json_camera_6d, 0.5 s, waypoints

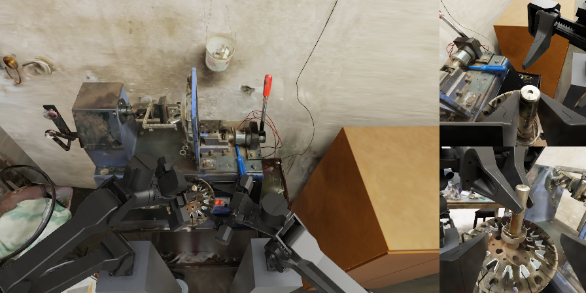R -24 144 736, -90 -29 34, 42 -81 41, 71. L -71 117 727, 75 1 66, 34 85 -41, 12. Camera 871, 3 -57 -82
{"right": {"position": [-0.024, 0.144, 0.736], "rotation": [-0.159, -0.506, -0.848, 0.416, -0.813, 0.407], "gripper": 0.071}, "left": {"position": [-0.071, 0.117, 0.727], "rotation": [0.567, -0.532, -0.629, 0.343, 0.847, -0.406], "gripper": 0.012}}

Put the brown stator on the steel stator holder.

{"right": {"position": [-0.029, 0.143, 0.738], "rotation": [-0.152, -0.510, -0.847, 0.410, -0.812, 0.415], "gripper": 0.061}, "left": {"position": [-0.070, 0.114, 0.725], "rotation": [0.562, -0.527, -0.638, 0.344, 0.850, -0.399], "gripper": 0.000}}
